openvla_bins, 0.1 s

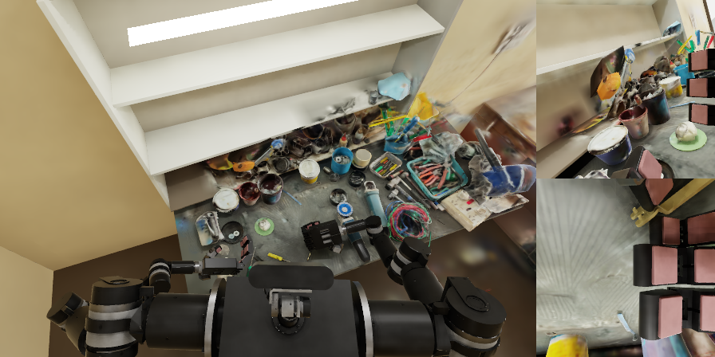R 235 299 1528, -27 79 54, -83 -48 29, 0, tips -16 95 156, -25 107 136, -22 98 87, -20 118 64. L -185 293 1334, 11 14 98, -86 51 2, 83, tips -25 -96 159, -3 -184 190, -9 -205 163, -10 -222 133. Camera 1467, -2 -55 -84

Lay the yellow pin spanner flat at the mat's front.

128 126 125 128 128 128 0 128 128 128 128 128 128 127 128 128 128 128 128 128 128 128 129 128 128 171 128 128 128 128 128 128 128 128 128 128 128 128
